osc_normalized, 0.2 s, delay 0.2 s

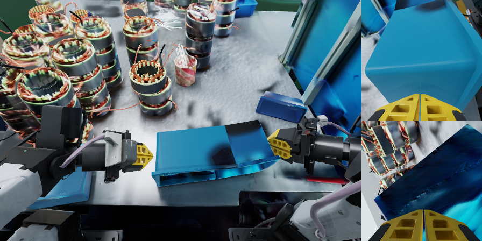R 190 -222 155, 44 80 -41, -45 -20 -87, 0. L 160 63 145, 18 -93 -33, -95 -7 -31, 0. Camera -81 -1 569, 63 -2 -77, -2 -100 1

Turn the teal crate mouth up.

[0.000, 0.000, 0.000, -0.001, -0.005, 0.001, 1.00, 0.002, 0.000, -0.003, -0.003, -0.006, 0.004, 0.99]
